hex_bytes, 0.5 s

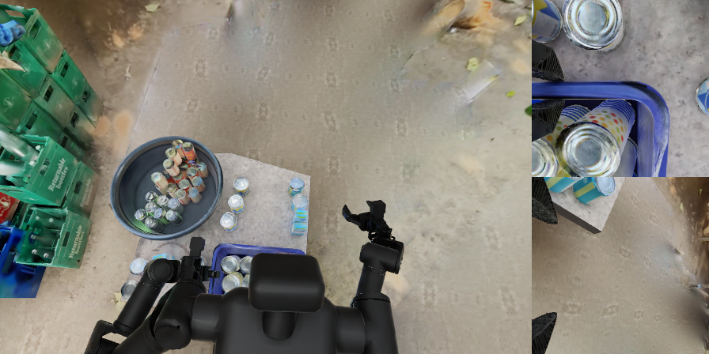R 408 1194 391, -15 60 78, 98 1 18, 95. L -203 1270 89, 21 98 4, 98 -21 -6, 20. Camera 1378, 1 92 39, 100 -2 0

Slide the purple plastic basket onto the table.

80080080080080080000084B7AC7F47F17FA82DF78
